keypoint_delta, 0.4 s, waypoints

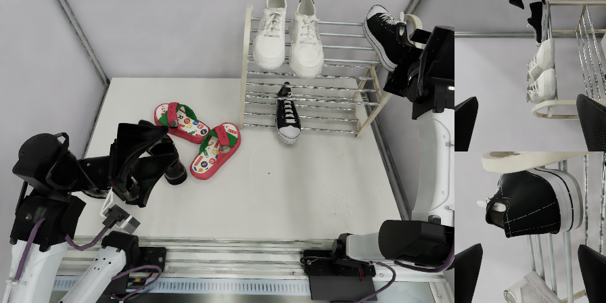R 429 435 522, 48 39 78, -17 92 -36, 85. L -116 422 258, 99 -2 12, 3 100 0, 86. Camera 861, 0 86 51, 100 1 0

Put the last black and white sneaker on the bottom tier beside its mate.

R505497507507494499498503501 L500500500500505500500496500
